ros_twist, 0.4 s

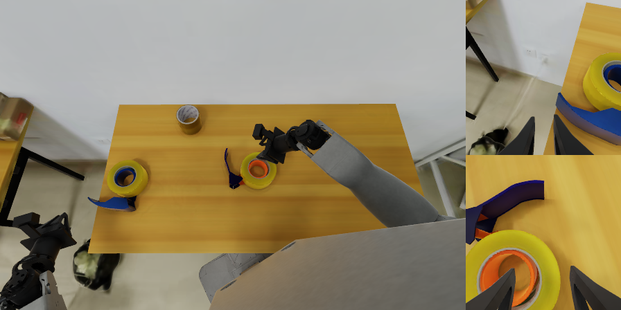R 409 -215 115, 40 42 -81, 70 -71 -3, 49. L 504 421 162, 81 -17 -56, -21 -98 0, 17. Base. Head -29 68. Camera 184 24 852, 33 -18 -93, -50 -87 0

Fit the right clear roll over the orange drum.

right_twist: {linear: {x: -0.088, y: -0.109, z: 0.130}, angular: {x: 0.12, y: -0.20, z: 0.04}}
right_gripper: {position: 0.050}
left_twist: {linear: {x: 0.000, y: 0.000, z: 0.000}, angular: {x: 0.00, y: 0.00, z: 0.00}}
left_gripper: {position: 0.017}
cmd_vel: {linear: {x: 0.000, y: 0.000}, angular: {z: 0.002}}
head: {pan: 0.00, tilt: 0.00}
